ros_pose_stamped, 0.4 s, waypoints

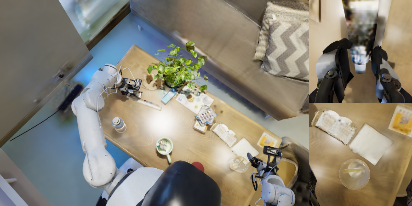R 459 -325 279, 62 23 -75, 35 -94 0, 119. L 417 469 57, 14 -41 -90, -94 -34 1, 25. Camera 146 95 1377, 21 15 -97, 56 -83 0
right_pose: {position: {x: 0.4590, y: -0.3246, z: 0.2787}, orientation: {x: -0.920, y: -0.166, z: -0.350, w: 0.063}}
right_gripper: {position: 0.1191}
left_pose: {position: {x: 0.4166, y: 0.4689, z: 0.0571}, orientation: {x: 0.798, y: -0.558, z: 0.182, w: 0.132}}
left_gripper: {position: 0.0254}

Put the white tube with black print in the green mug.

right_pose: {position: {x: 0.4590, y: -0.3246, z: 0.2787}, orientation: {x: -0.920, y: -0.166, z: -0.349, w: 0.063}}
right_gripper: {position: 0.1202}
left_pose: {position: {x: 0.4189, y: 0.4671, z: 0.0681}, orientation: {x: 0.797, y: -0.559, z: 0.186, w: 0.132}}
left_gripper: {position: 0.0154}
